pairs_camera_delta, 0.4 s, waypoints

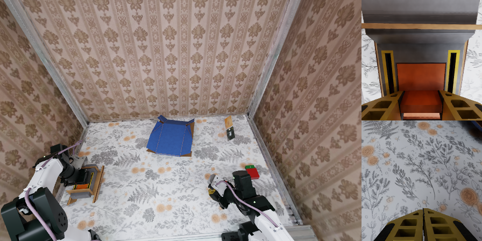R 140 322 772, -64 16 75, 51 -64 57, 0. L -471 290 813, -1 58 81, 99 -7 7, 36. Camera 896, -1 -67 -74

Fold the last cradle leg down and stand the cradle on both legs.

R: position x=-8 y=-9 z=-9 rotation rx=+1.5 ry=-3.7 rz=+0.6 | L: position x=-2 y=-4 z=+10 rotation rx=+2.5 ry=+1.5 rz=+0.9 grip=-36
